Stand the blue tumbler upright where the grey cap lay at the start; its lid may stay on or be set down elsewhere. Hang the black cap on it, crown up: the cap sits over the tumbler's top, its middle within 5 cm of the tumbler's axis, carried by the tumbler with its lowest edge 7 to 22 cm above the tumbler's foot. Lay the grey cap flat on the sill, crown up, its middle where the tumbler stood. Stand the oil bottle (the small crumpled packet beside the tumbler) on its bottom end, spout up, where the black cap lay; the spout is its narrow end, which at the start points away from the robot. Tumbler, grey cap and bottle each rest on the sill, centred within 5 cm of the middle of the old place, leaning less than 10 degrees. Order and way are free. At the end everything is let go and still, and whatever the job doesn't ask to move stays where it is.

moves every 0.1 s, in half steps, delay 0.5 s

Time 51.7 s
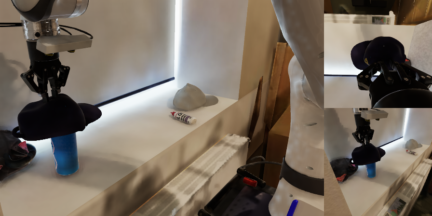C520 R421566437500600500440500420024e530473394

hold
R499500502500500500534
R499500502500500500534
R499500502500500500534
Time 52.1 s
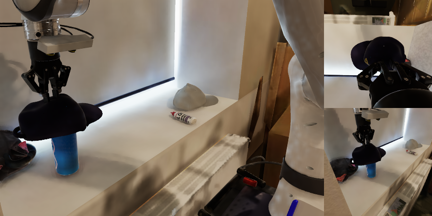C520 R421566436500600500440500420024e530472394

R499500502500500500525
R497498501500500500513
hold
hold
hold
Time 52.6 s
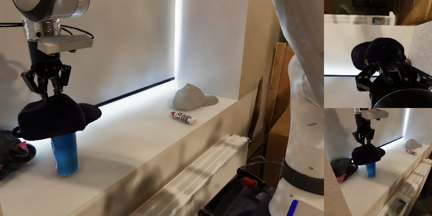C520 R421566436500600500440500420045e530472394

hold
hold
hold
hold
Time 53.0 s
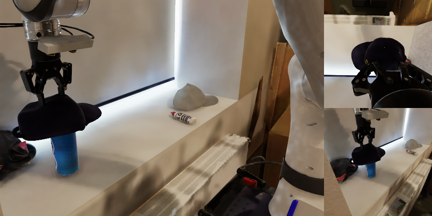C520 R421566437500600500440500420058e530472394

hold
R500468504
R504438508
R532414535
R560402561497502497500
R593410594495504496500
R614422617493504495500
R628446631492502493500
R636468634492502493500
R637500630492502493500
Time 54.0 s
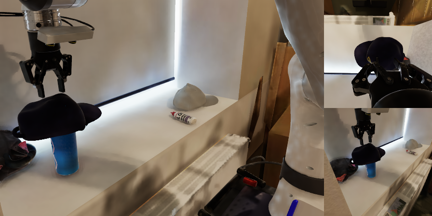C520 R423557440500600501439501421058e533470395

R635524625492502493500
R631552617491502495500
R628570614491500495500
R620590609493500495508
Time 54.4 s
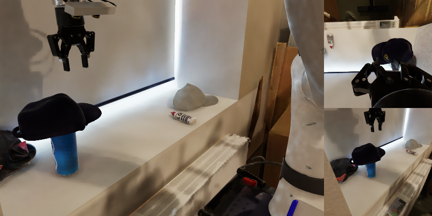C520 R440545460503600498435500424058e540466400

R611604608494500498508
R602614609494500498507
R599620612494502498500
R595620612494502500500
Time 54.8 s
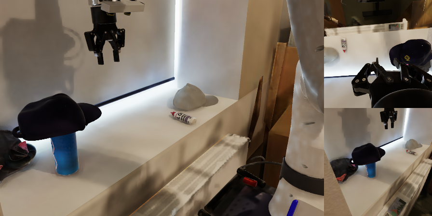C520 R461549481506600495432501427058e544465405

R591620615491502501500
R591620615491502501500
R590616619493504502500
R588612625493504502500
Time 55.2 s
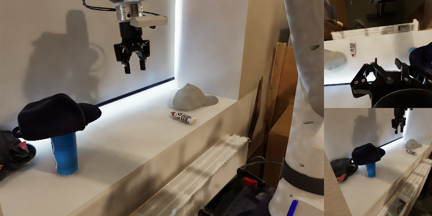C520 R479563498510599494430502428066e545467412

R586610630493502502500
R582604629495500502500
R578600627494500504500
R557584605496500505500
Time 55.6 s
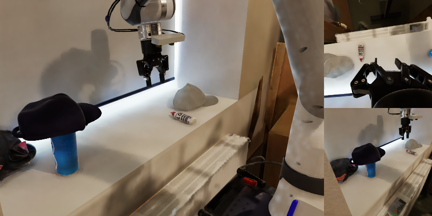C520 R497579515512599491428503430066e542474422

R539566583495498507500
R509544550495498507500
R490526526495496509500
R479516509495496509500
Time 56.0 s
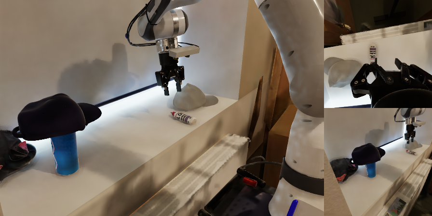C520 R514593532515598489426503432066e541484433

R478512501494496511500
R484512498494498511500
R488514498495498509500
R494514500495498507500
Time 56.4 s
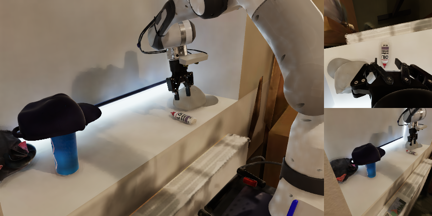C520 R521600543516598490426505433066e541491441

R497512503496498505500
R499508504
R499504504
hold
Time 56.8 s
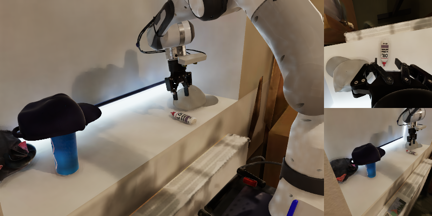C520 R519600542514598489426503432066e541493442

hold
hold
hold
hold
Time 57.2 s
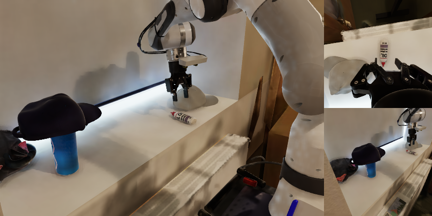C520 R519601543511599487427500432066e542494443

hold
hold
hold
hold
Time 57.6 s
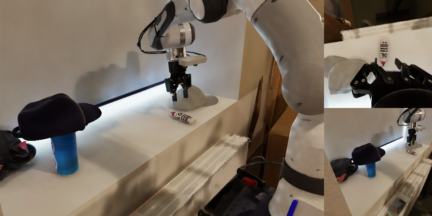C520 R518601543511599487427499431066e541495444

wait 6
R504514495493502491500
R505530491485502484500
R507560492476500474500
R509586503472500466500
R513598518480500469500
R515600529489498477500
R513582533499498487500
R513554528501500492500
R509526522502502494500
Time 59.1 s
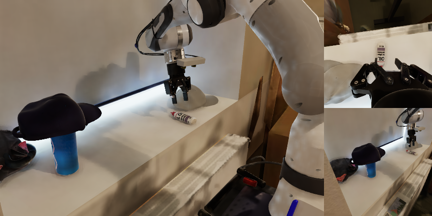C520 R518605537518595474427496432066e540502447

R506512519
R506504517
R507504515
R508506514
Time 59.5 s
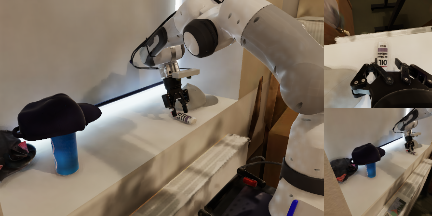C520 R519619538526591469428498431066e539517452

R508506512
R508508512
R508508512
R508506512
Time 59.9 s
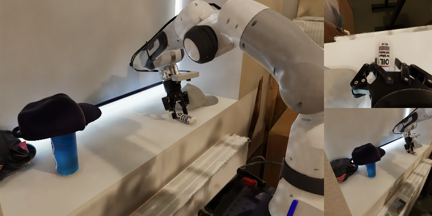C520 R519620539527591469428498431066e539520453

R505504508
R502502505
hold
hold
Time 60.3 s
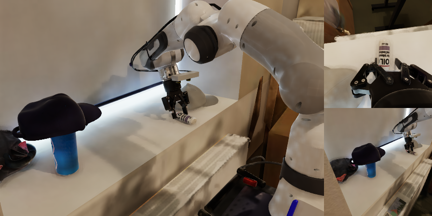C520 R519620540527591470427499432066e540521454

hold
hold
hold
hold
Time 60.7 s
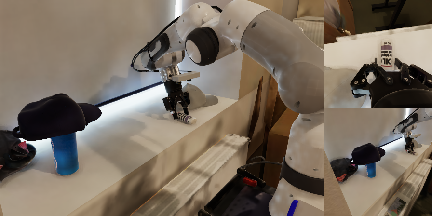C520 R520621541527591470427500432066e540522455

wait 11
R503500499500500500460
R503500499500500500460
R503500499500500500460
R503498499500500500460
R503498499500500500465
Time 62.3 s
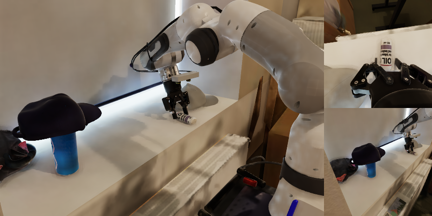C520 R520621541528591470427500432066e540522455

R503498499500500500467
R503498499500500500467
R503498499500500500467
R500498500
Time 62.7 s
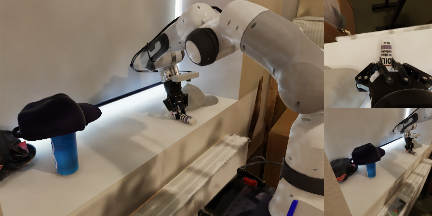C520 R520621540528591470427500432033e540522455

hold
hold
hold
hold
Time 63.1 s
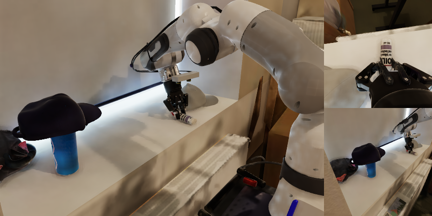C520 R520621540528591470427500432033e540522455

hold
R491468497504496508490
R482438491507492515490
R462390477512484532490
R444352460515478546490
R427352439518474560490
R410368420517472570490
R406406409517470575490
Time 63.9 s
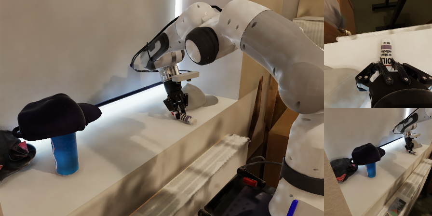C520 R519619541527592472427500431033e540517453

R405436411519468575490
R406460420523468575490
R409470430524470573490
R411472441527472572490
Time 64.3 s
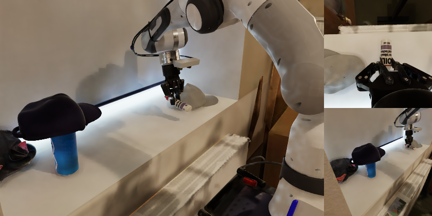C520 R507597538503599487440491420033e543492442

R414468451527472572490
R413462459527472572490
R411458465527472572490
R409460470528474573490
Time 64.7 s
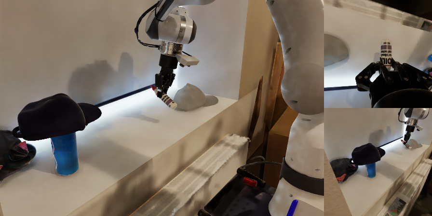C520 R493592526472596494459482411033e550477433

R405462475528474573490
R402484476528474573490
R399504479527474572490
R415534498519482558490
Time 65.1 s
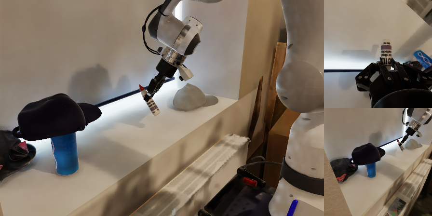C520 R479591515441580496481482403033e556472430

R434556516513492545490
R454548538508500531490
R461530554506504524490
R466506562504506518490
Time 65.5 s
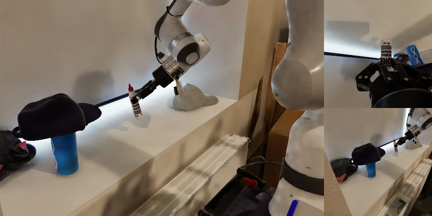C520 R465591503417555493505494400033e558474434

R470492563504508518490
R472480562504508518490
R474478559504510517490
R476476557503510516490
